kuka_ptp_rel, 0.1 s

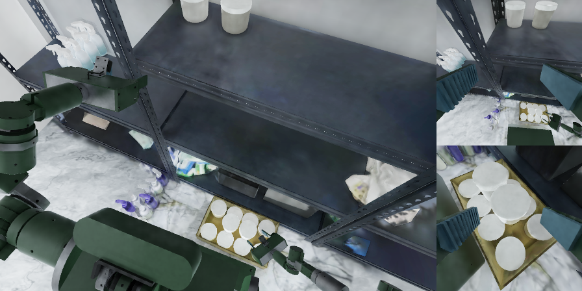R joints -72 58 6 -73 -17 8 53, 304 -217 236, 38 54 -75, 81 -59 -1, 86. L joints -78 61 10 -131 -106 81 -100, 367 246 1134, 83 5 -56, 6 -100 0, 86. Camera 37 -109 1578, 46 17 -87, 34 -94 0

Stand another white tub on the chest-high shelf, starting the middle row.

R: PTP_REL {A1 -0.16, A2 0.15, A3 0.18, A4 0.31, A5 -0.16, A6 -0.21, A7 -0.01}
